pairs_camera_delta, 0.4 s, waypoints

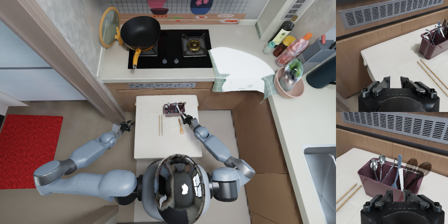R 122 22 1360, -41 -45 79, 86 -47 18, 21. L -288 78 1251, 33 -34 88, 88 44 -16, 23. Camera 1416, 1 -35 -94

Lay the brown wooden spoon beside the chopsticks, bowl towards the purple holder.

R: position x=-3 y=+71 z=+16 rotation rx=-20.8 ry=+11.9 rz=+4.2 grip=+5 | L: position x=+0 y=+0 z=+0 grip=+1
